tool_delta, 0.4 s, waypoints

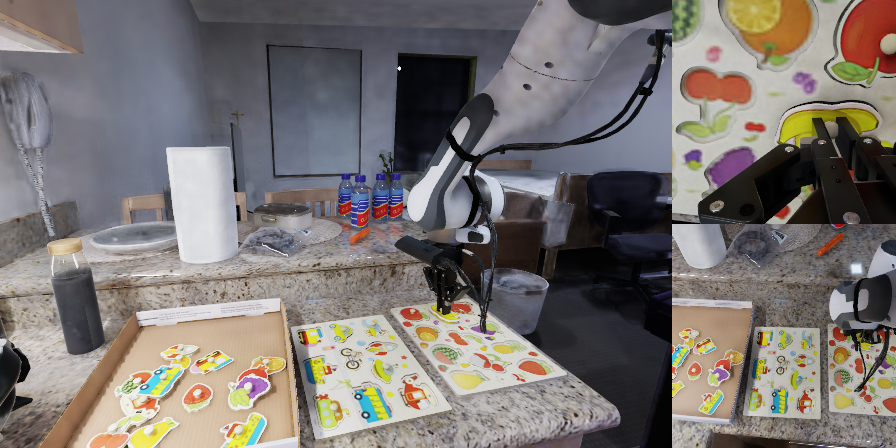R 255 383 702, 4 100 1, -39 1 92, 12. Camera 413, 0 25 97, 100 0 0

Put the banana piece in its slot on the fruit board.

R499502507501501500488
